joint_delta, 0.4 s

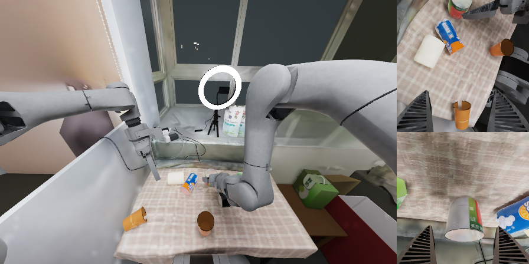R joints 64 12 -164 -138 -1 -70 15, 493 -79 83, 70 9 -71, -13 99 0, 114. L joints -46 62 96 -108 -34 74 -78, 420 220 222, -21 -26 -94, -83 -46 31, 119. Base. Camera 37 24 668, 86 -2 -50, -1 -100 2

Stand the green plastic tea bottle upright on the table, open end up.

R619425537418512570543485 B500500500
